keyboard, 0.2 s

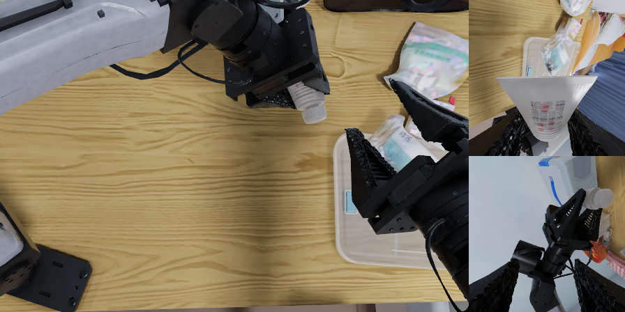R 170 381 172, -36 29 89, -44 79 -43, 57. L 138 499 252, 67 74 -10, 74 -65 15, 42. Camera 707, 10 94 32, 99 -11 0

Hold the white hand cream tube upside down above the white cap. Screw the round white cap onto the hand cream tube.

R> d2 r7 s4 L> a1 f19 w5 i7 j3 x42
